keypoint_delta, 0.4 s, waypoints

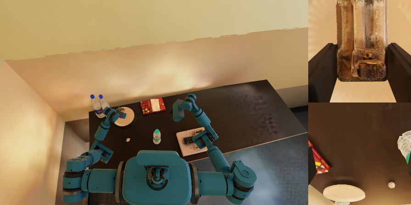R 141 1167 618, -35 94 2, -3 1 -100, 72. L -279 1258 687, 14 91 40, 95 0 -33, 36. Camera 1344, 0 84 54, 100 0 0

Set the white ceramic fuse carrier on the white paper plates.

R497501499500499505500499495 L487505495462501513529501488
